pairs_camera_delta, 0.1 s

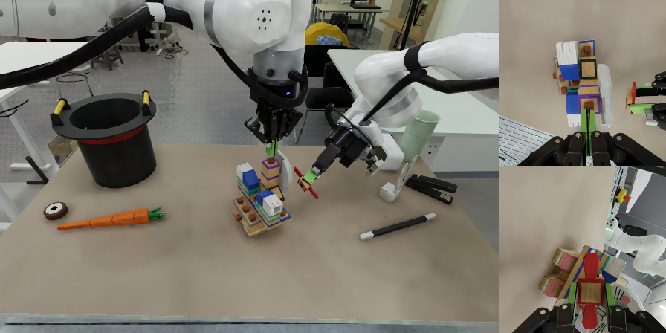R 144 35 687, -67 70 -23, -2 -34 -94, 31. L 49 -38 612, -1 79 62, 87 -29 39, 0. Camera 562, 1 -78 -62

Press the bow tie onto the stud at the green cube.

R: position x=-7 y=-8 z=+12 rotation rx=-9.0 ry=+0.6 rz=+2.3 grip=-31 | L: position x=+0 y=+0 z=+0 rotation rx=+0.1 ry=+0.0 rz=+0.0
